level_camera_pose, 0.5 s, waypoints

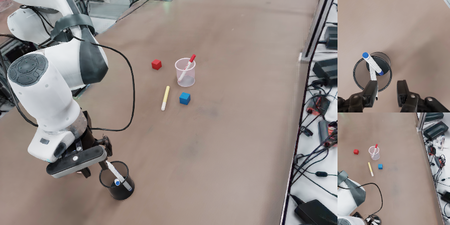R -277 593 347, -1 100 1, -92 -1 -39, 32. Camera 744, -9 74 67, 99 12 0
R431648337499600501408499461032

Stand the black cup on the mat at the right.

R432664335500600500408500461032
